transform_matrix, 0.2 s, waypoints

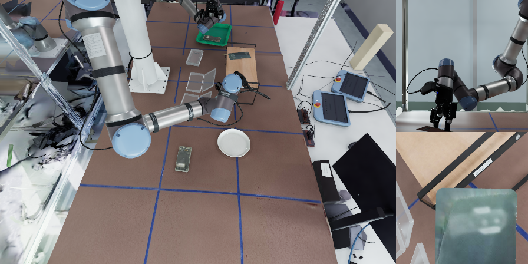R 517 -319 183, 1 55 -84, 72 -58 -37, 68. L 416 161 356, 1 -100 1, -100 -1 0, 88. Camera 418 -1109 991, -3 56 -83, 100 7 1
right matrix: 0.690 0.724 0.012 0.517 0.602 -0.583 0.546 -0.319 0.402 -0.370 -0.838 0.183; gripper: 0.068
left matrix: 0.001 -1.000 0.008 0.416 0.007 -0.008 -1.000 0.161 1.000 0.001 0.007 0.356; gripper: 0.088

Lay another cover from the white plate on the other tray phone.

right matrix: 0.515 0.857 -0.001 0.485 0.554 -0.332 0.763 -0.223 0.654 -0.393 -0.646 0.232; gripper: 0.051
left matrix: -0.002 -1.000 0.008 0.416 0.003 -0.008 -1.000 0.126 1.000 -0.002 0.003 0.360; gripper: 0.087
